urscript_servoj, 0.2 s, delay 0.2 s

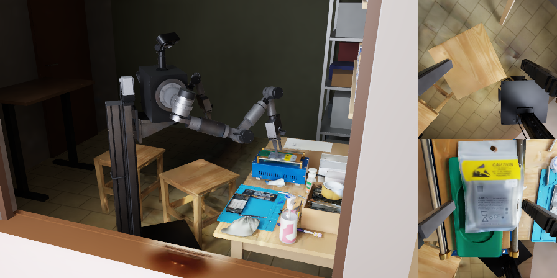R joints 159 -89 -105 -63 5 121 48, 610 -283 150, 18 -15 -97, -63 -77 0, 91. L joints -109 -85 106 -133 -10 134 -21, 469 392 124, 26 -2 -97, -3 -100 1, 92. Torso joints 651. Base. Head -45 48. Camera -352 -1933 899, 31 89 -34, 94 -33 0
servoj([2.7724, -1.5609, -1.8264, -1.0940, 0.0846, 2.1153, 0.8401]) # right
rq_move(2) # right
servoj([-1.8977, -1.4856, 1.8587, -2.3147, -0.1694, 2.3400, -0.3741]) # left
rq_move(0) # left
set_torso([0.651])
set_base([0.000, 0.000, 0.0000])
set_head([-0.7849, 0.8368])

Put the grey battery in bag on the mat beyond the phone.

servoj([2.7379, -1.5728, -1.8040, -1.0856, 0.0483, 2.0763, 0.8033]) # right
rq_move(13) # right
set_base([0.000, 0.000, 0.0001])
